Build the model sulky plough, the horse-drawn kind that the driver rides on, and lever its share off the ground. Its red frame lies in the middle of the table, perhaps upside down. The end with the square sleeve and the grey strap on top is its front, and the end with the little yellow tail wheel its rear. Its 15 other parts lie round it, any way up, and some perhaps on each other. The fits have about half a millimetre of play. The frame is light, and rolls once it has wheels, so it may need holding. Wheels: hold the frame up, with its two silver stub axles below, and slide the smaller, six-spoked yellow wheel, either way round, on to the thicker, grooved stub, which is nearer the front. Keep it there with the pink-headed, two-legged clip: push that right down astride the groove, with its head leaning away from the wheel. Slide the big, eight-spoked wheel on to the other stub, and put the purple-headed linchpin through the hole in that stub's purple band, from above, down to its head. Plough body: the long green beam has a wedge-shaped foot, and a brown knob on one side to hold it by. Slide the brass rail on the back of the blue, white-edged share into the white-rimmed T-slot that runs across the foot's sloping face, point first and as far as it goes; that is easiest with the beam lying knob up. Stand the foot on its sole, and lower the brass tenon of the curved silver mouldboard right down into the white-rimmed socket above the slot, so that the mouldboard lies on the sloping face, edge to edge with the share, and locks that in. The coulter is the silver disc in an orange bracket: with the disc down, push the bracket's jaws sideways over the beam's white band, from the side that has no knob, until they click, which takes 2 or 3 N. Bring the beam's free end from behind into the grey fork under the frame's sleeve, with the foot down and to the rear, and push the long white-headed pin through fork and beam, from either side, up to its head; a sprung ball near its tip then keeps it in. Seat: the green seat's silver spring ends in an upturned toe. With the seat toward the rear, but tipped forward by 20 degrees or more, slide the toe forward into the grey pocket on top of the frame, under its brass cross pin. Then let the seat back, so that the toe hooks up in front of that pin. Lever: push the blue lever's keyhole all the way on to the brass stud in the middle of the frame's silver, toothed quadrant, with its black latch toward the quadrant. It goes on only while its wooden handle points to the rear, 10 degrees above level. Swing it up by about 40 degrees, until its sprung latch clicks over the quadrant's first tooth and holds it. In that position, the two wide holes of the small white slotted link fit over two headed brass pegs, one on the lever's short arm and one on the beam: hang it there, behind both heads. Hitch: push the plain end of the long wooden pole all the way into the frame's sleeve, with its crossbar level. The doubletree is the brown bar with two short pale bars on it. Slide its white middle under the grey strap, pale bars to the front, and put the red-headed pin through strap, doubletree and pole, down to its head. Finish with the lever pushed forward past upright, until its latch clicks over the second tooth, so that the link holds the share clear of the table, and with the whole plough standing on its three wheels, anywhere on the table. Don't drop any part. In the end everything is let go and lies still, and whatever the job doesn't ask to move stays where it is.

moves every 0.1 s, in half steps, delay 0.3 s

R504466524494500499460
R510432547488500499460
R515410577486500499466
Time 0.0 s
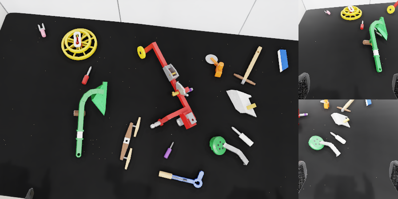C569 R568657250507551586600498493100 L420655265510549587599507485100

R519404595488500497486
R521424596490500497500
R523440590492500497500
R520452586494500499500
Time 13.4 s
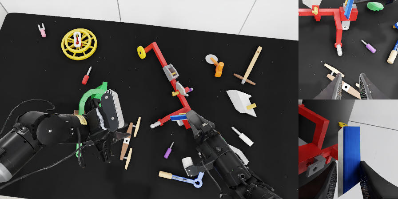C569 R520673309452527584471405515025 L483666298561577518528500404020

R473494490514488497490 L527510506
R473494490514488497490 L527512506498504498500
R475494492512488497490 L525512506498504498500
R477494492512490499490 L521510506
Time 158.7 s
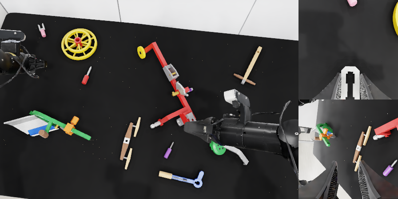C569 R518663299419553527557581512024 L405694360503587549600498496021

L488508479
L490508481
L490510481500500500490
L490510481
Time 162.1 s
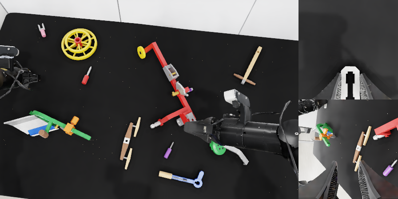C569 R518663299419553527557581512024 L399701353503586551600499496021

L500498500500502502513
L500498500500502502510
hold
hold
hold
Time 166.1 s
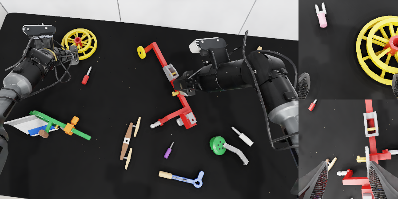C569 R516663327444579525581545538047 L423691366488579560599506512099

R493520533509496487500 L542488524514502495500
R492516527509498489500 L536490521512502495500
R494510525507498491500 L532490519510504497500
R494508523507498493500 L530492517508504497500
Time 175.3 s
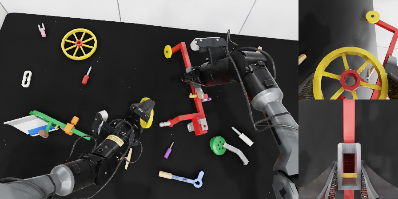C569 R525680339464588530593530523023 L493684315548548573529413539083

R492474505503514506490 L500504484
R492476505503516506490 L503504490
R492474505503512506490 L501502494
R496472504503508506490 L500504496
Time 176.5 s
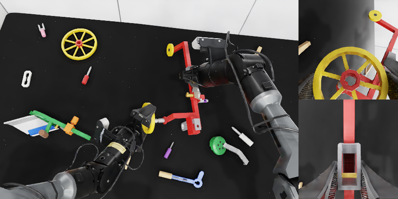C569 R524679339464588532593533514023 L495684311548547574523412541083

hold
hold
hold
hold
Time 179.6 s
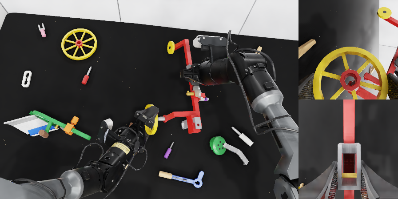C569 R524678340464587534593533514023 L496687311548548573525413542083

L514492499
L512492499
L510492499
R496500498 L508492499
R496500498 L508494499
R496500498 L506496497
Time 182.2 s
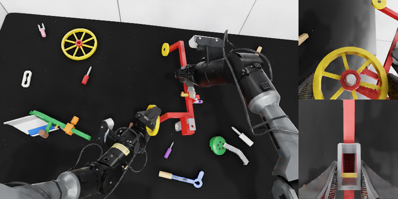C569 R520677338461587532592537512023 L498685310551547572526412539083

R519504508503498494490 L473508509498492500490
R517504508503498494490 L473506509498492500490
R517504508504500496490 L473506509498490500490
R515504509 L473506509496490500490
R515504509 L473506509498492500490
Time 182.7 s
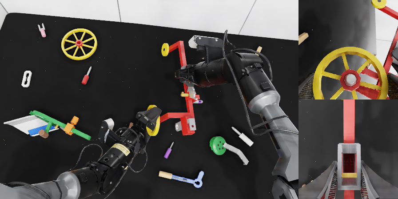C569 R520677338461587532592537513023 L498685310551547572526412539083

R517504506 L475506508498492500490
R515504507 L475506508498492498490
R515504507 L476506506496492498490
R515504507 L476506504496492498490
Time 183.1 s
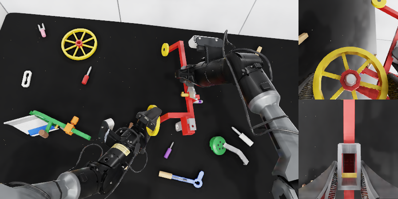C569 R520677338461587532592537513023 L498685310551547572527412538083

R515504507 L476506504498492500490
R515504507 L476506506498492500490
R515504507 L478506504498494500490
R515504507 L476506506498492500490
R515504507 L476506506498492500490
R515504507 L478506506498494500490
R515504507 L476506506498494500490
R515504507 L478506504498494500490
R515504507 L484506505498492500490
R515504507 L490506505498494502490
R515504507 L494506505500494504490
R515504507 L501508506500494504490
R508504503 L500506504
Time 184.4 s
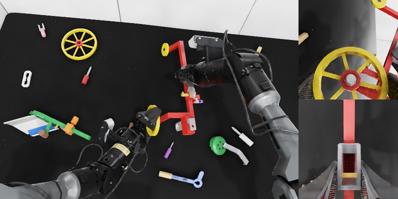C569 R520677338461586532592537513023 L498685310551547572527412539083

R477500490493504509490 L508508503
R458502476489502511490 L509512505501498506490
R460502476489500511490 L505512506501498506490
R472502481491500509490 L498512504499498506490
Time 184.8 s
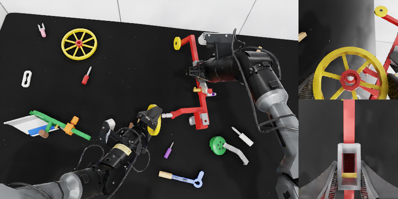C569 R529677343468587538595528516023 L499684310550547573526412539083

R485502487492500505490 L494512505
R487500489494500505490 L496512504
R489498491496500504490 L498510504
R489496495 L498510504
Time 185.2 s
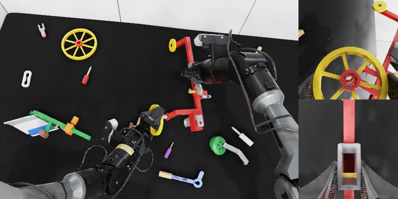C569 R526678341466587536594531515023 L500684310549547573527412538083

R489496495 L498510502
R491496495 L500508502
R492496497 L500508500
R492496497 L500506500
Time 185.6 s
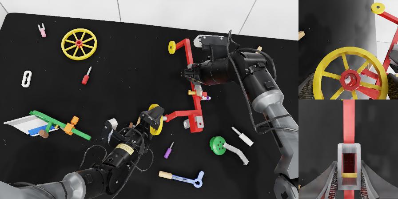C569 R525678340466587535594531515023 L499684310548547574528412539083

R492494499 L502504498
R494496499 L502504498
R494496499 L502502498
R496496500
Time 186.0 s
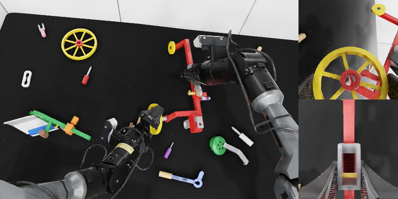C569 R525678340465587534594532515023 L499685311547548574528412539083

R496496498
R496496498
R496496498
R496496498
R498496500
R498498500
R498498500
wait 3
L496500498
L492498497
L486498495
L482496496502500498490
L480498496
R504498502 L480498496
R506498501 L482502498502498496490
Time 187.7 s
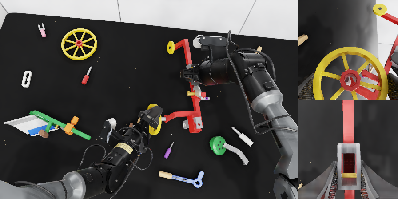C569 R524678340465587534593532515023 L498685311547548574528412540083

R508498503 L482506500501498494490
R509498505 L484506501
R509498505 L486504501
R509500505 L488504501
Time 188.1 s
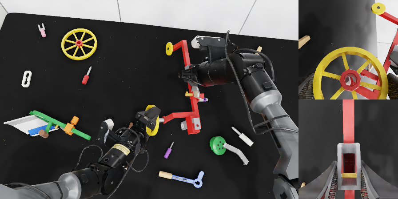C569 R523678339464587533593533514023 L497685310549548573527412539083

R509500505 L486504501
R509500505 L486504501
R509500505 L486504501
R509502505 L488502503
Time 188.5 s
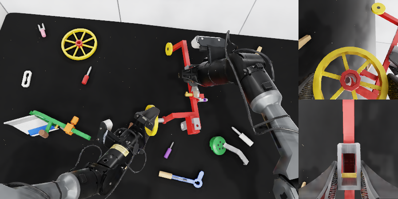C569 R523678339464587533593534514023 L497685310550547573525412539083

R513506507 L492500503
R513506507 L492502503
R511506507 L494502503
R511506505 L494500501
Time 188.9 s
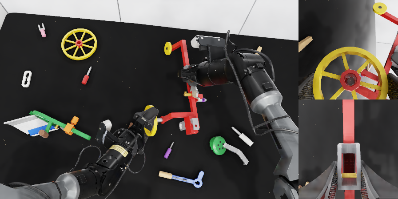C569 R522677339462587533593535514023 L496685310550546573525411539083

R509504505 L496502500
R506504503
R506504503
R504504502 L500496504
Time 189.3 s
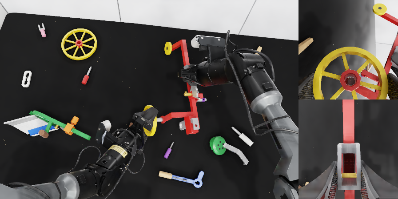C569 R523677339463587533593535514023 L496685310550546574525411538083

R502504502 L500496504
L502496502
L502496502
L502496502
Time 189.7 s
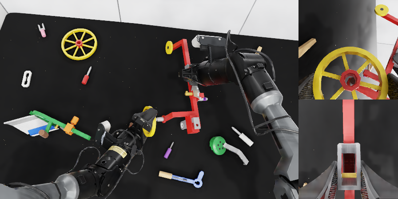C569 R523677339463587534593534514023 L495686310549547573526411539083

L502496502
L502496502
L502496502
L504494504
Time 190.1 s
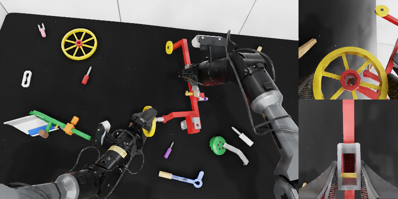C569 R523677339464587534593534514023 L495686310549547574526412539083

L504494504
L504496504
L504498502
L504498502
L504500500
hold
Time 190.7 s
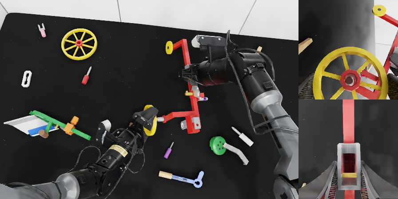C569 R523678340464587534593533514023 L496685310549546574525411539083

hold
hold
L502504498
hold
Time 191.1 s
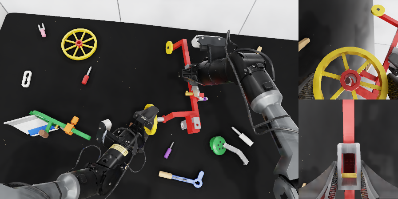C569 R523678340464587534593533514023 L496684311549546574524411538083

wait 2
L500502500
L502504500502498500490
L504506502
L502504504
L504498504
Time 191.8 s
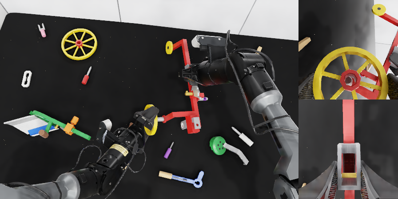C569 R523678340464587534593533514023 L496685310549546574525411539083

L506494501
L508494501
L508496501
L508498501504498498490
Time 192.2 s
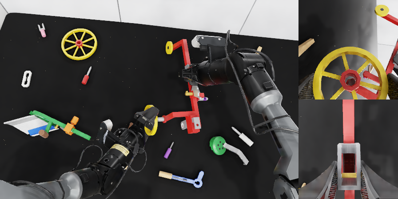C569 R523678340464587534593533514023 L496686311549547574526412539083

L506498501
L504496502
L502496502
hold
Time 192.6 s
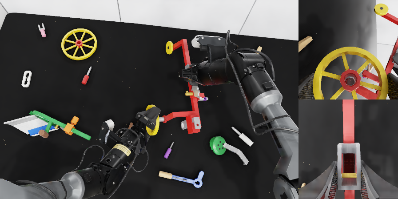C569 R523678340464587534593533515023 L498686311549546574525411539083

hold
hold
L508500501
L514502503
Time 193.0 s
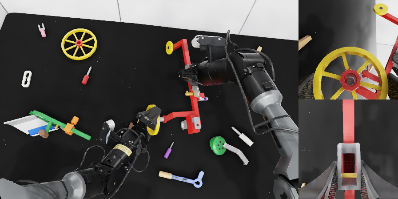C569 R523678340464587534593533515023 L498686311549546574525411539083

L516502504
L518502504500498498490
L512500503
L512500501
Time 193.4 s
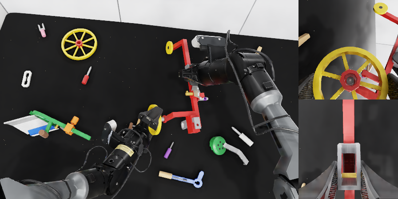C569 R523678340464587534593533515023 L499687311548546575524411538083

L512500501
L510500501
L512502503
L514502503
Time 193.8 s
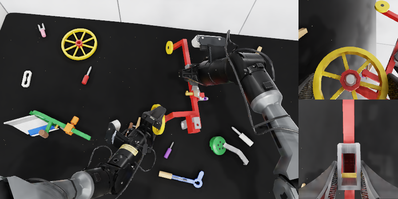C569 R523678340464587534593533515023 L502688312548546575523411539083

L512500501
L506500501
hold
hold
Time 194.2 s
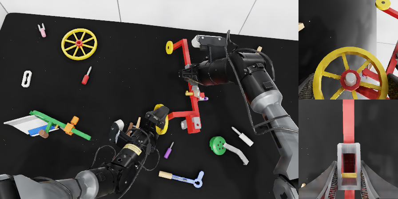C569 R524678340464587534593533515023 L504688312548546575523411539083

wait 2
L502498500502500500514
L502498500502500500510
L502498500502500500508
hold
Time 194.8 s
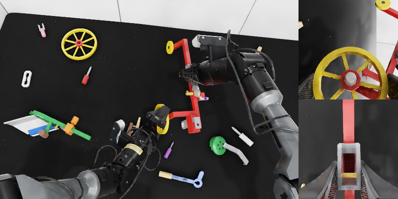C569 R524678340464587534593533514023 L504688312548545575523411539084

hold
hold
hold
hold
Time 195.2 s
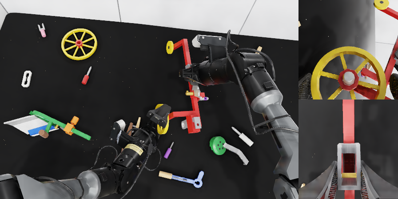C569 R524678340464587534593533514023 L504688312548544576523410538093

L491494489
L486490479
L484490479
L482490480
L482490482
L482490482
L482490482
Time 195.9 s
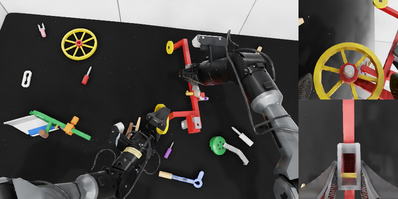C569 R524678340464587534593533514023 L504687310548544576523410538093

L482492484
L482492484
L482492484
L485494487
